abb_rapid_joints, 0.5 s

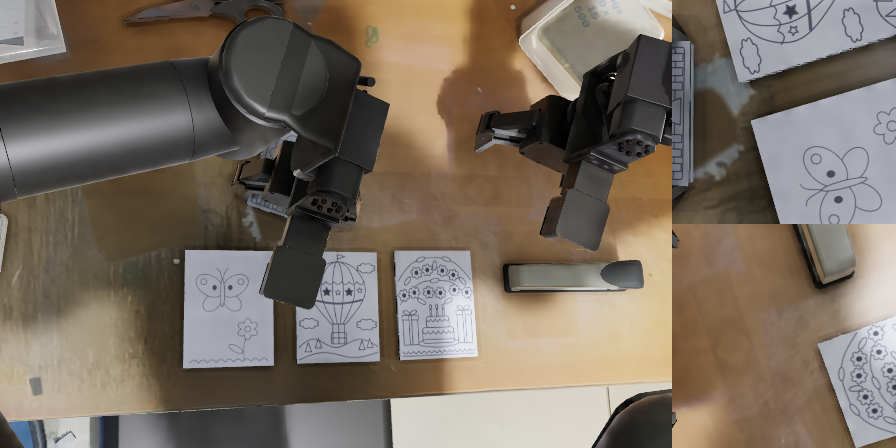R joints -71 -64 92 -118 23 -10 74, 338 -211 46, 0 0 -100, 36 93 -1, 105. L joints -61 34 -89 -105 -37 -34 -80, 297 48 -5, 0 0 -100, 30 95 0, 93. Camera 147 200 706, 17 -27 -95, -4 -96 27
T_ROB_R: MoveAbsJ [-71.0,-63.5,92.4,-118.5,23.2,-10.2,74.1], vmax, fine, tool0;
T_ROB_R: g_MoveTo 105.3;
T_ROB_L: MoveAbsJ [-61.3,34.0,-89.1,-104.8,-36.6,-34.1,-80.0], vmax, fine, tool0;
T_ROB_L: g_MoveTo 93.1;

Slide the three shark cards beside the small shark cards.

T_ROB_R: g_MoveTo 106.6;
T_ROB_L: MoveAbsJ [-61.4,44.6,-88.1,-108.9,-38.1,-37.8,-76.5], vmax, fine, tool0;
T_ROB_L: g_MoveTo 87.5;
